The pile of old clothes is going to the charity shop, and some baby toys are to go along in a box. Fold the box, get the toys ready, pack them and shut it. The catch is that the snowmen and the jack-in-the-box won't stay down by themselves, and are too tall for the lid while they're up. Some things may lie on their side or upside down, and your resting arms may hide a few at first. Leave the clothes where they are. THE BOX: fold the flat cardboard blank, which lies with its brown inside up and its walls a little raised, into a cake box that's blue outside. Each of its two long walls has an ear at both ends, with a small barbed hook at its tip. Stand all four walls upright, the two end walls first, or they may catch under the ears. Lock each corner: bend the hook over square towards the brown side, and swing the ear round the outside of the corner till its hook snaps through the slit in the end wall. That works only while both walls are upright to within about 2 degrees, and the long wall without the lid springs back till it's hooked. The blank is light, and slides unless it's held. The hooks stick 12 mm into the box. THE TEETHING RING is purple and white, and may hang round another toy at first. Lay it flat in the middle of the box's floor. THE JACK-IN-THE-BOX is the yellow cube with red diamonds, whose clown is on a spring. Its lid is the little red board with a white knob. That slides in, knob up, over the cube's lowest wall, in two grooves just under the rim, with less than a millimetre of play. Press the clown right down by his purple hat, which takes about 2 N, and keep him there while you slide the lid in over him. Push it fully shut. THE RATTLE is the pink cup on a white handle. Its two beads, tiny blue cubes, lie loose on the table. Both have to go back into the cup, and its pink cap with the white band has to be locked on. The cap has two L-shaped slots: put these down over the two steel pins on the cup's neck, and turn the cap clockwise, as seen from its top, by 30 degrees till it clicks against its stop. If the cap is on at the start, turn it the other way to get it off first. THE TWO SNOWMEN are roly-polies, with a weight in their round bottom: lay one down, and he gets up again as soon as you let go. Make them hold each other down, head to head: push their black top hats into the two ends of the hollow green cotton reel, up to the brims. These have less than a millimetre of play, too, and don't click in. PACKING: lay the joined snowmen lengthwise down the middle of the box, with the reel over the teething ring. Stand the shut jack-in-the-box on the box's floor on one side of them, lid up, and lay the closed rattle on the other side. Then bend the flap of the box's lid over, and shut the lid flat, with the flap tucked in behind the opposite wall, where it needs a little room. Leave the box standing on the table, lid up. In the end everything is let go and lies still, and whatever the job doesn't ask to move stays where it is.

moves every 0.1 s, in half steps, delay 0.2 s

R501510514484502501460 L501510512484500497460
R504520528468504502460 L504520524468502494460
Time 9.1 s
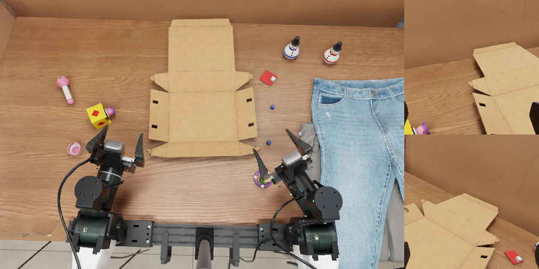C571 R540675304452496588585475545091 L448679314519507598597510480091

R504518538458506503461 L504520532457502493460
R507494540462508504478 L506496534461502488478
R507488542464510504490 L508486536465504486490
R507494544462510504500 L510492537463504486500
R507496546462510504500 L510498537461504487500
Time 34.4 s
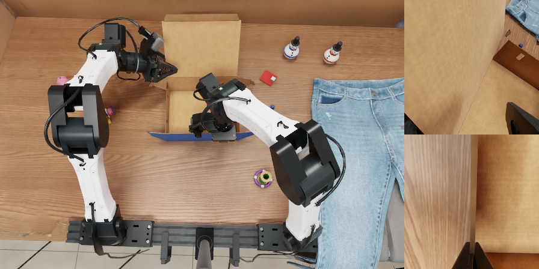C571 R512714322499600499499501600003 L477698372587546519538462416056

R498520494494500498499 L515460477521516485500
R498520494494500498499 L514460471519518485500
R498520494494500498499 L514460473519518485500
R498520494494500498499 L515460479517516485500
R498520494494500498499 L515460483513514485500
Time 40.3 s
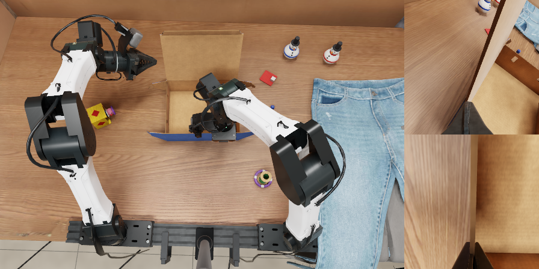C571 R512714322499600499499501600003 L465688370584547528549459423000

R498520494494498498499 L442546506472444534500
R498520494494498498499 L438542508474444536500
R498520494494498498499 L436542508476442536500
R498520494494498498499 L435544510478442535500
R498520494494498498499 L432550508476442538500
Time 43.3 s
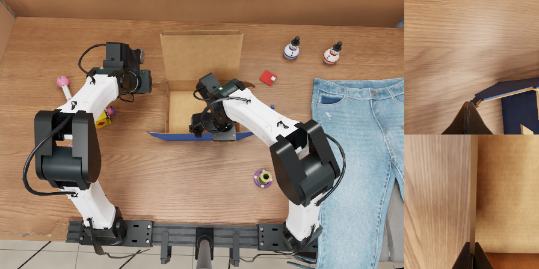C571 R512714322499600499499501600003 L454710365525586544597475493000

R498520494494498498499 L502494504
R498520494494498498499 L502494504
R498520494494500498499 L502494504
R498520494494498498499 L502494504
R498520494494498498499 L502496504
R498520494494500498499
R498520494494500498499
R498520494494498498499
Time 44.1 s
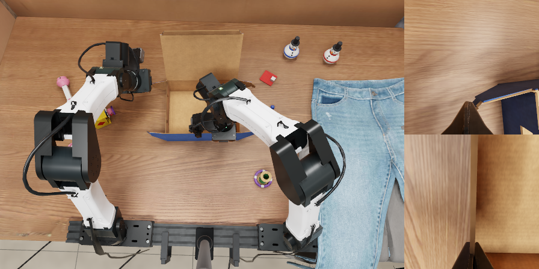C571 R512714322499600499499501600003 L454710366525586545597475493000

R498520494494498498499
R498520494494498498499 L494500500500498498500
R498520494494498498499 L486500501
R498520494494500498499 L486500501
R498520494494500498499 L492500501
R498520494494498498499 L502520500
R498520494494498498499 L504542498
R498520494494498498499 L504562494
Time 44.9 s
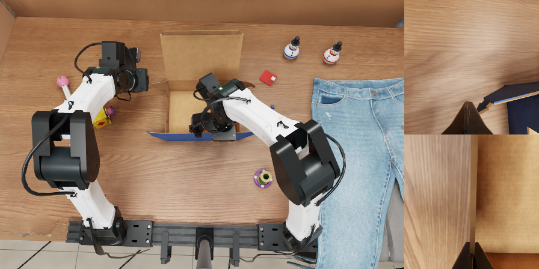C571 R512714322499600499499501600003 L452709367525585546597475494000

R498520494494500498499 L503580478490500499500
R498520494494498498499 L502570470488500499500
R498520494494498498499 L502548470488500499500
R498520494494500498499 L502526476492500499500
R498520494494498498499 L503520480494500498500
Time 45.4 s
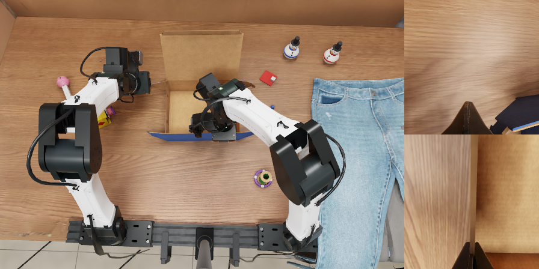C571 R512714322499600499499501600003 L452717369525584548597475493000

R498520494494498498499 L503520480494500498500
R498520494494498498499 L503520478492500499500
R498520494494498498499 L509516479494488498500
R498520494494500498499 L515510483496476498500
R498520494494498498499 L517504487498466500500
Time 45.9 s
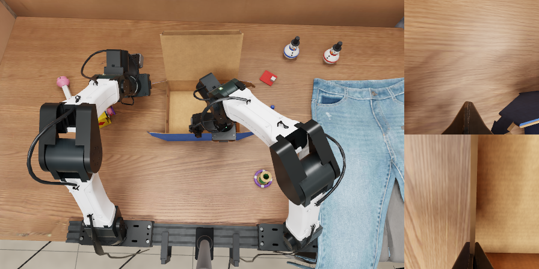C571 R512714322499600499499501600003 L452719367525585546597475494000

R498520494494498498499 L521494491500462502500
R498520494494498498499 L520484499502458502500
R498520494494500498499 L514476505504454502500
R498520494494498498499 L513472509506452502500
R498520494494498498499 L511472511506450504500
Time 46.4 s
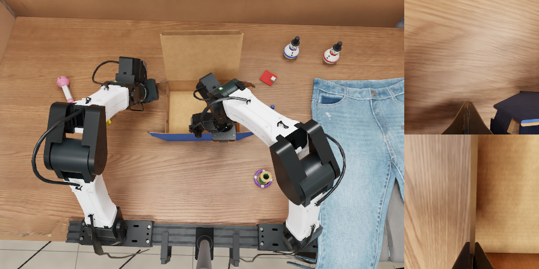C571 R512714322499600499499501600003 L456724364516587546595474515000

R498520494494500498499 L505470512508462503500
R498520494494498498499 L499470514508474503500
R498520494494498498499 L499470514508486501500
R498520494494498498499 L499470514508492501500
R498520494494498498499 L483466511508494503500
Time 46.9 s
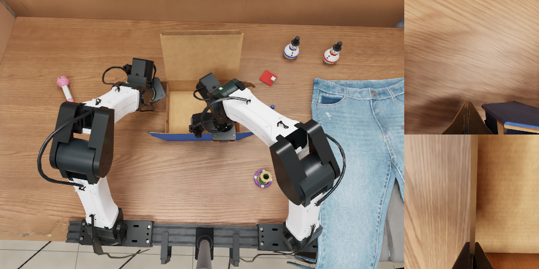C571 R512714322499600499499501600003 L457724364506588548591475533000

R498520494494500498499 L466464508508496503500
R498520494494498498499 L462464506508496503500
R498520494494498498499 L469464514508510501500
R498520494494500498499 L479470517506522502500
R498520494494498498499 L491474521504530502500
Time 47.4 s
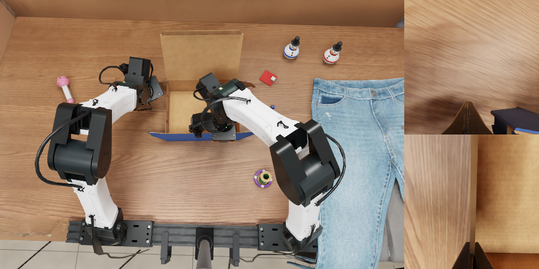C571 R512714322499600499499501600003 L454722365505587549591475534000

R498520494494498498499 L502470528506532500500
R498520494494498498499 L506470534508532499500
R498520494494498498499 L506480530506530500500
R498520494494498498499 L506490526502528500500
R498520494494498498499 L505496522500526500500
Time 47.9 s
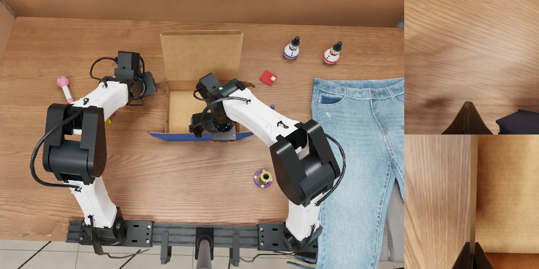C571 R512714322499600499499501600003 L452718368511586550595475521000

R498520494494498498499 L503498518502520500500
R498520494494498498499 L503496514502512500500
R498520494494500498499 L501498510502508498500
R498520494494498498499 L501498510
R498520494494498498499 L501498510
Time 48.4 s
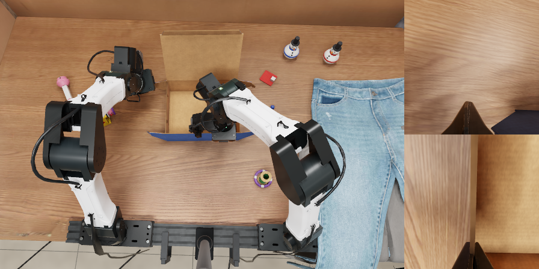C571 R512714322499600499499501600003 L453718370517586548596476510000

R498520494494498498499 L499500510
R498520494494498498499 L499500508
R498520494494498498499 L500498504
R498520494494500498499
R498520494494498498499
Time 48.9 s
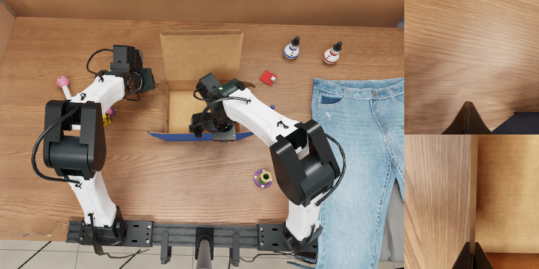C571 R512714322499600499499501600003 L453718371518586548596475509000

R498520494494498498499
R498520494494498498499
R498520494494500498499
R498520494494498498499 L501498514500516502500
R498520494494498498499 L502494526500532502500
R498520494494500498499 L510492531502536500500
R498520494494500498499 L520492527504536500500
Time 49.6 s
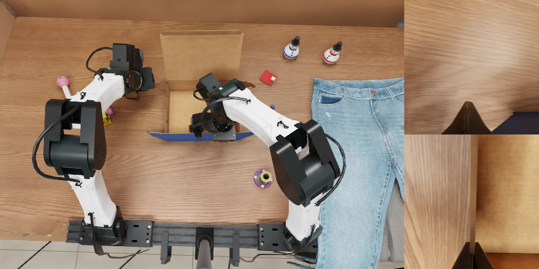C571 R512714322499600499499501600003 L453717373521586546597475503000

R498520494494498498499 L539496515504526500500
R498520494494498498499 L551498507502516500500
R498520494494498498499 L541500489500508500500
R498520494494500498499 L536502476
R498520494494498498499 L517502461
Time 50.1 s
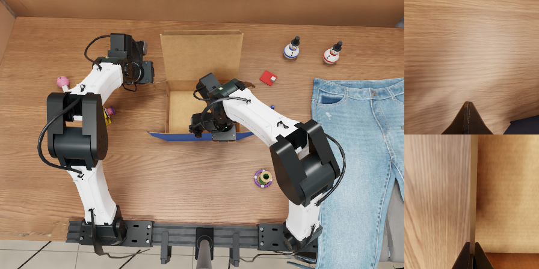C571 R512714322499600499499501600003 L457716377527586544596475490000

R498520494494498498499 L500502446
R498520494494500498499 L504490440
R498520494494500498499 L512478443
R498520494494498498499 L521472451506500498500
R498520494494498498499 L531472450506500498500
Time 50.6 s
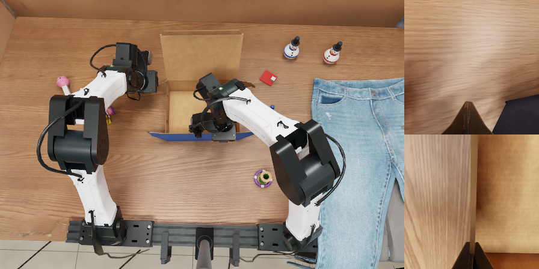C571 R512714322499600499499501600003 L458720369527587541596475489000

R498520494494498498499 L539476451
R498520494494498498499 L547478453
R498520494494498498499 L536480468
R498520494494498498499 L523480480
R498520494494500498499 L501462490508494501500
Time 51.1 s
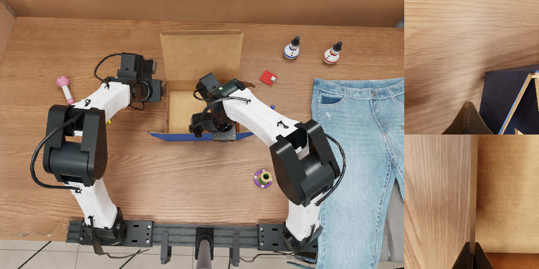C571 R512714322499600499499501600003 L463719361528587541596475488000

R498520494494500498499 L489444491512492505500
R498520494494498498499 L489426491523488513500
R498520494494498498499 L493420490529482520500
R498520494494498498499 L503440492532480526540
R498520494494500498499 L507458491532478526540
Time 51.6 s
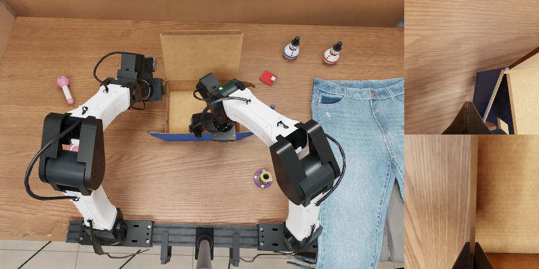C571 R512714322499600499499501600003 L463710361523584550597479489000

R498520494494500498499 L503482490528474526531
R498520494494498498499 L501492490526472526509
R498520494494498498499 L498502496524476523500
R498520494494500498499 L494510500519478519500
R498520494494498498499 L486516495509482513500
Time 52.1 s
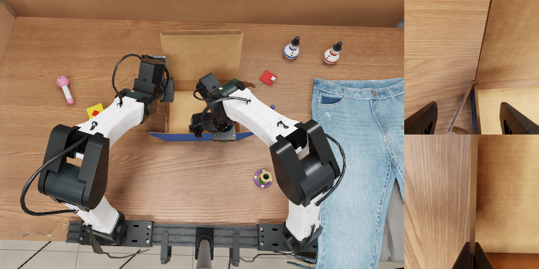C571 R512714322499600499499501600003 L469705363508574567600495494048

R498520494494498498499 L483532491501486510500
R498520494494498498499 L487538491498490506500
R498520494494500498499 L489538491498492506500
R498520494494498498499 L491538489496494504500
R498520494494498498499 L491536491496494504500
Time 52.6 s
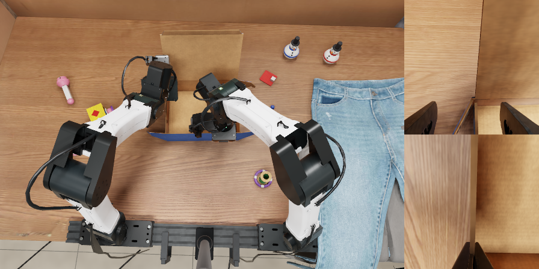C571 R512714322499600499499501600003 L468707366502570571600499499048

R498520494494498498499 L491534491498494504500
R498520494494498498499 L491532491498494504500
R498520494494498498499 L491524489498494504500
R498520494494498498499 L489522485496494504500
R498520494494500498499 L489518485498494504500
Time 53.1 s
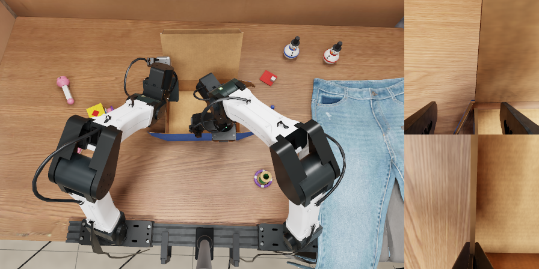C571 R512714322499600499499501600003 L468710367501570571600499499048

R498520494494498498499 L491516487498494504500
R498520494494498498499 L491516485498494504500
R498520494494498498499 L489516487498494504500
R498520494494500498499 L493514486
R498520494494498498499 L497508492
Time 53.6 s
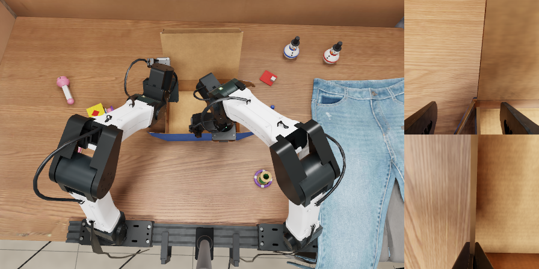C571 R512714322499600499499501600003 L467711366500571571600500501048

R498520494494498498499 L502504496
R498520494494500498499
R498520494494500498499
R498520494494498498499
R498520494494498498499
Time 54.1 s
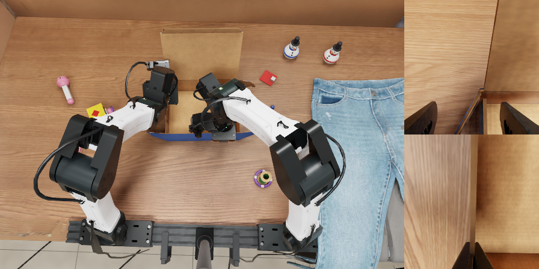C571 R512714322499600499499501600003 L467712365498571571600501502048

R498520494494498498499 L504500498500500500491
R498520494494500498499 L508502495500500500491
R498520494494498498499 L510500493500500500485
R498520494494498498499 L509500489500500500489
R498520494494500498499 L509498489500500498494
R498520494494500498499 L515496487
R498520494494498498499 L511494491
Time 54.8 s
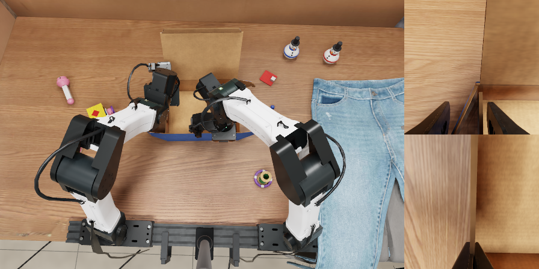C571 R512714322499600499499501600003 L468713364497571570600502502029

R498520494494500498499 L508490495
R498520494494500498499 L504488498502502498494
R498520494494498498499 L506488498502502498494
R498520494494498498499 L506486498
R498520494494500498499 L506486498
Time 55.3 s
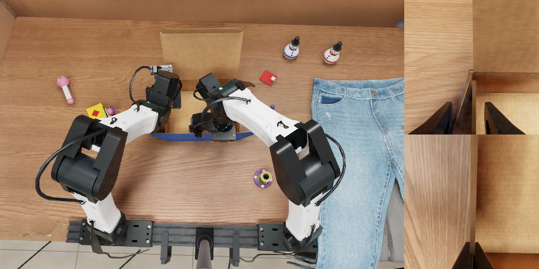C571 R512714322499600499499501600003 L469714362497572570600502503023

R498520494494500498499 L506486500
R498520494494498498499 L506486500
R498520494494498498499 L506484502
R498520494494500498499 L506486502
R498520494494500498499 L504488502
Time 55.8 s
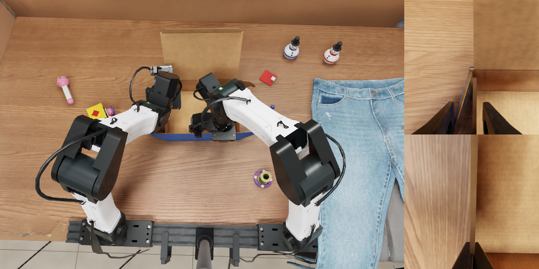C571 R512714322499600499499501600003 L469714362497572570600502502023

R498520494494498498499 L502494502
R498520494494498498499
R498520494494498498499
R498520494494500498499
R498520494494500498499
R498520494494498498499
R498520494494498498499 L502498500500500500493
R498520494494498498499 L500498500500500500493
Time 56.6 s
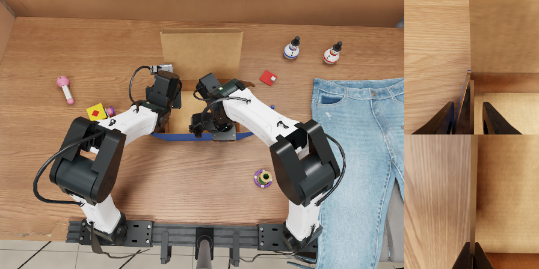C571 R512714322499600499499501600003 L469713362497571570600502502023

R498520494494500498499 L500498498502500500493
R498520494494500498499 L502498496502500498495
R498520494494498498499 L502496494
R498520494494498498499 L503496492
R498520494494498498499 L504498494
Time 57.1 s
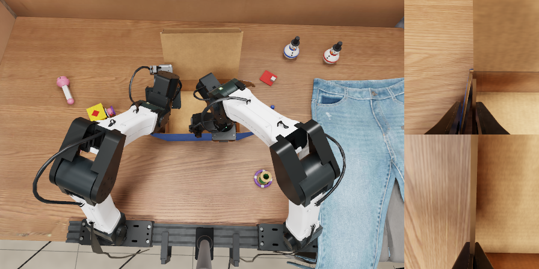C571 R512714322499600499499501600003 L469713362497571570600502503013

R498520494494500498499 L506498496
R498520494494500498499 L506500496
R498520494494498498499 L506500496
R498520494494498498499 L506500496
R498520494494500498499 L506500498
R498520494494498498499 L506500498
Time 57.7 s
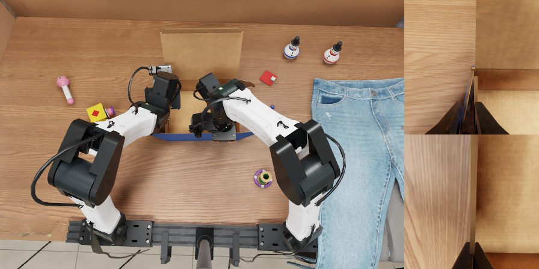C571 R512714322499600499499501600003 L468712361497571571600502503013

R498520494494498498499 L506500498
R498520494494500498499 L504500498
R498520494494500498499 L504502498
R498520494494498498499 L504502500
R498520494494498498499
R498520494494498498499
R498520494494500498499
R498520494494498498499
R498520494494498498499
R498520494494498498499
R498520494494498498499
R498520494494498498499
R498520494494500498499
R498520494494500498499 L502502500500500494500
R498520494494498498499 L502502500499500486500
R498520494494498498499 L502502500499500480500
R498520494494498498499 L502504498498502474500
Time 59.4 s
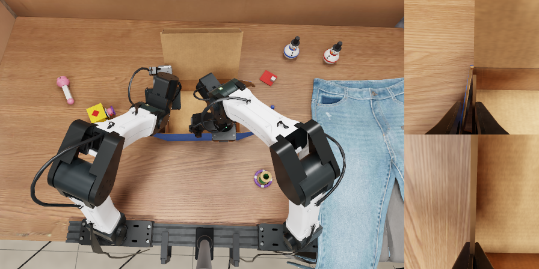C571 R512714322499600499499501600003 L469712361498570571600500503013

R498520494494498498499 L502504498496502470500
R498520494494498498499 L502506498496502470500
R497520492494498498499 L502506498496502476500
R497520492494498498499 L502506498495502484500
R497520492494498498499 L502506496495502490500
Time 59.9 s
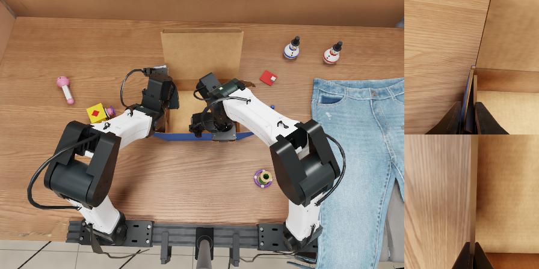C571 R512714322499600499500501600003 L469712361506569572599488503013

R497520492494498498499 L502506498495502492500
R497520492494498498499 L500506496496502494500
R497520492494498498499 L500506496496502494500
R497520492494498498499 L500506496498502494500
R497520492494498498499 L500506496
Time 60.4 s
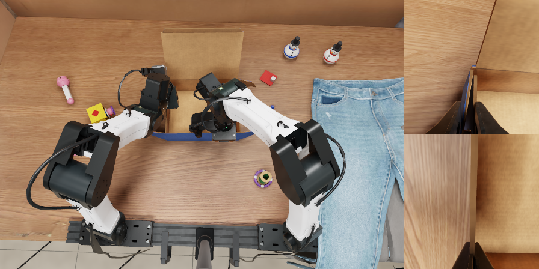C571 R512714322499600499500501600003 L469712361509569572599484503013

R497520492494498498499 L500506496
R497520492494498498499 L500506496
R497520492494498498499 L500506498
R497520492494498498499 L492504501
R497520492494498498499 L490502501500496506500
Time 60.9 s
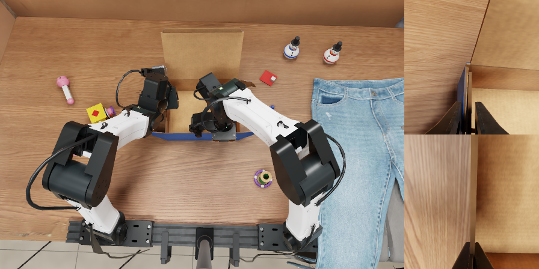C571 R512714322499600499500501600003 L470712361514570571598480501013

R497520492494498498499 L490502501500496506500
R497520492494498498499 L492502503500496504500
R497520492494498498499 L492500503500496504528
R497520492494498498499 L492498503500496504528
R497520492494498498499 L490498503500496504514
R497520492494498498499 L488494505500496504500
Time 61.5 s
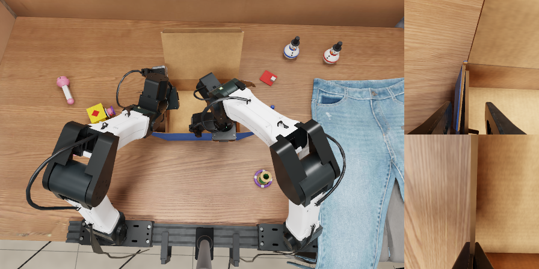C571 R512714322499600499500501600003 L471713360514570570598480501033

R497520492494498498499 L488494505
R497520492494498498499 L490492507
R497520492494498498499 L491490509504496502500
R497520492494498498499 L491490509504496502500
R497520492494498498499 L491490509
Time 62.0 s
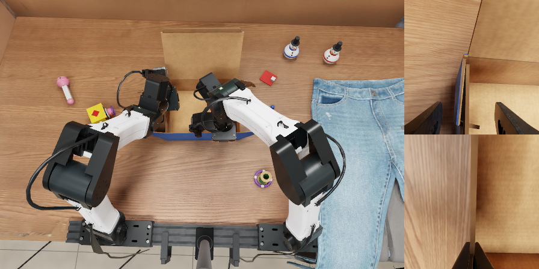C571 R512714322499600499500501600003 L471713360513571569598481501040

R497520492494498498499 L491490509
R497520492494498498499 L493490509
R497520492494498498499 L494490506
R497520492494498498499 L496490506
R497520492494498498499 L498492506
R497520492494498498499 L500492506
R497520492494498498499 L500492504
R497520492494498498499 L502492504
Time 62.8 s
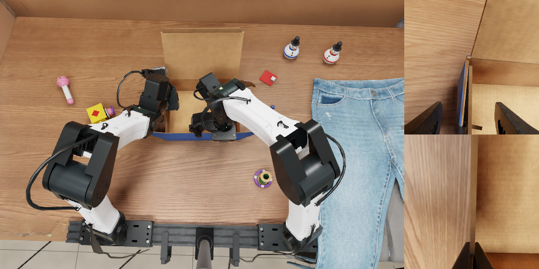C571 R512714322499600499500501600003 L470713360512571570598481502040

R497520492494498498499 L502494504
R497520492494498498499 L502496504
R497520492494498498499
R497520492494498498499
R497520492494498498499
R497520492494498498499
R497520492494498498499
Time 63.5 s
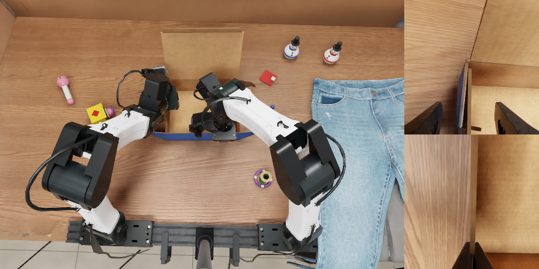C571 R512714322499600499500501600003 L470712360512570570598481502040

R497520492494498498499
R497520492494498498499
R497520492494498498499
R497520492494498498499 L500482494
R497520492494498498499 L499462490
R497520492494498498499 L499442486
R497520492494498498499 L501428490
R497520492494498498499 L488456473488504499491
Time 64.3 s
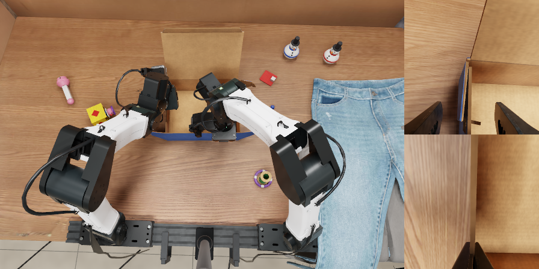C571 R512714322499600499500501600003 L470708359512571569598482502040

R497520492494498498499 L479490453472508496491
R497520492494498498499 L476512441461514492482
R497520492494498498499 L474516442459514489482
R497520492494498498499 L478510443459518487484
R497520492494498498499 L482506443459520487488
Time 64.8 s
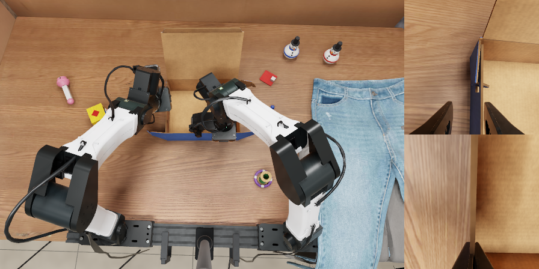C571 R512714322499600499500501600003 L464705349512584554599483503017

R497520492494498498499 L484506443461520485491
R497520492494498498499 L484508443461520485500
R497520492494498498499 L484512445461518485500
R497520492494498498499 L489514453465516486500
R497520492494498498499 L493520460469516486500
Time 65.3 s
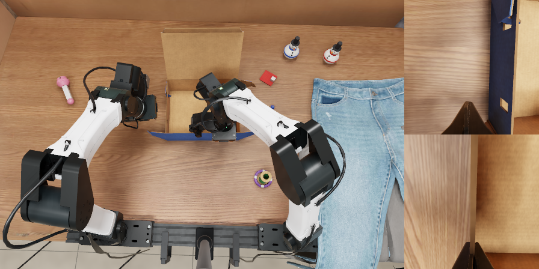C571 R512714322499600499500501600003 L457706336520595525598480501000

R497520492494498498499 L500524472477512489500
R497520492494498498499 L500522474479510489500
R497520492494498498499 L498520474479506491500
R497520492494498498499 L496522474477506491500
R497520492494498498499 L496522476479504491500
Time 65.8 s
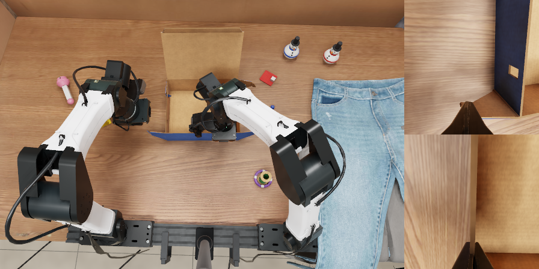C571 R512714322499600499500501600003 L455706331524596512597476497000

R497520492494498498499 L498522476479504491500
R497520492494498498499 L498520474479504491500
R497520492494498498499 L498520476479504491500
R497520492494498498499 L501518482483502491500
R497520492494498498499 L503518486488500493500
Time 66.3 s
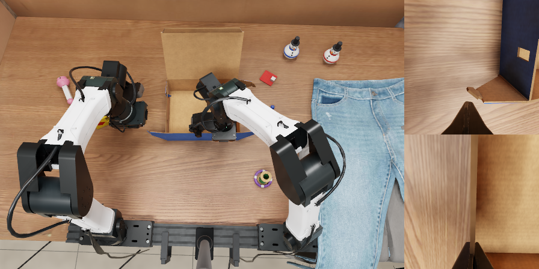C571 R512714322499600499500501600003 L453707327525597504597475496000

R497520492494498498499 L505516488490500493500
R497520492494498498499 L505516488490500493500
R497520492494498498499 L505516488490498493500
R497520492494498498499 L505516488490498493500
R497520492494498498499 L505514490490498495500
